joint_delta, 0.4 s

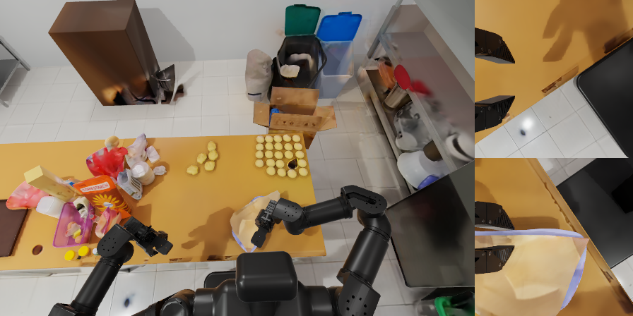R joints -96 -41 111 -137 -3 40 71, 299 -61 91, 0 0 -100, 54 84 0, 25. L joints 77 68 72 -130 -10 -14 -87, 232 417 123, 0 0 -100, -83 56 0, 52. Camera 53 54 1228, 49 0 -87, -4 -100 -2

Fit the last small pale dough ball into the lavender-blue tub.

R495498490495491505510501 L500500500500500500500501
